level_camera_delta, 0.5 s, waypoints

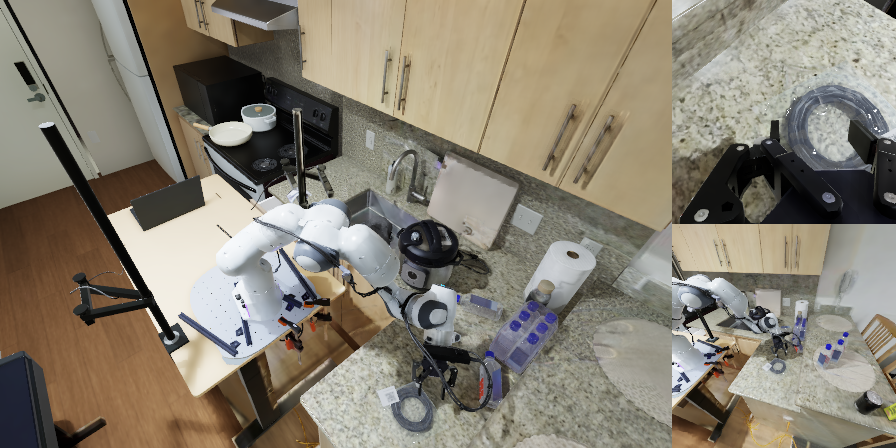R 300 1113 450, -10 74 -67, -99 -2 13, 66. Camera 1353, 0 66 75, 100 0 0

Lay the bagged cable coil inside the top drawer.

R506566477499500498495
